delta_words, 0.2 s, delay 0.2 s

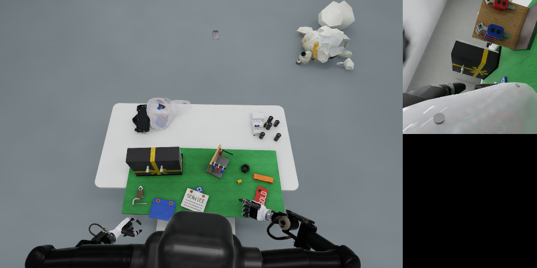R 201 1125 229, -75 -8 66, 12 96 26, 12, tips -55 118 183, -63 158 202, -63 120 151, -83 124 141, -103 129 132. L -304 1230 110, 93 37 8, -28 53 80, 33, tips 36 110 188, 38 180 198, 43 126 146, 64 131 139, 85 135 132. Camera 1286, 1 88 47, 100 -1 0

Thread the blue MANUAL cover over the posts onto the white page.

R right 0 close 1t500501500i500500500 L right 46 down 14 near 12 tipnear 15 ccw 23 tipright 17 close 3m500500500
